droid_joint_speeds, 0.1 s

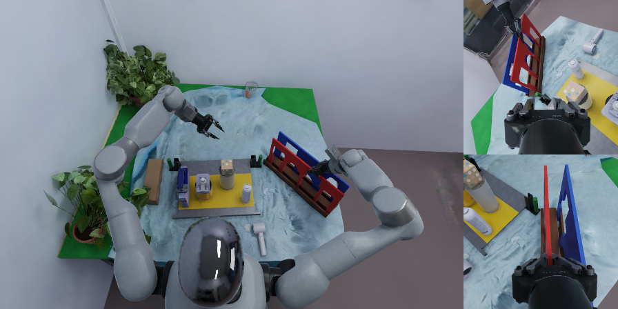R joints 69 39 -142 81 88 -13 -40, 550 -407 230, 36 35 -87, 69 -72 -1, 8. L joints -41 -63 84 -52 -50 -28 70, 635 21 390, 1 -66 -75, -67 56 -50, 37. Camera -132 -40 1397, 55 1 -84, 2 -100 1

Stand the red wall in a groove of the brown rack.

[-0.07, 0.00, 0.02, -0.01, 0.00, 0.04, 0.04, 1.00, 0.00, 0.00, 0.00, 0.00, 0.00, 0.00, 0.00, 0.63]
